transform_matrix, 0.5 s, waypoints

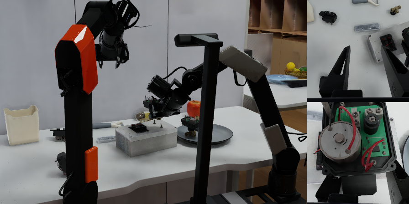R 297 -5 122, 83 5 -55, 7 -100 2, 47. L 255 176 322, 75 -12 -65, -17 -99 -1, 43. Camera -902 494 528, 89 -36 -26, -38 -93 0
right matrix: 0.550 0.072 0.832 0.297 0.060 -0.997 0.046 -0.005 0.833 0.025 -0.553 0.122; gripper: 0.047
left matrix: 0.639 -0.169 0.750 0.255 -0.116 -0.986 -0.123 0.176 0.760 -0.009 -0.649 0.322; gripper: 0.043

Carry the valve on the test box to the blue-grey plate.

right matrix: 0.489 0.410 0.770 0.382 0.216 -0.912 0.348 -0.182 0.845 -0.004 -0.535 0.117; gripper: 0.033
left matrix: 0.640 -0.169 0.750 0.255 -0.116 -0.986 -0.123 0.176 0.760 -0.008 -0.650 0.322; gripper: 0.044
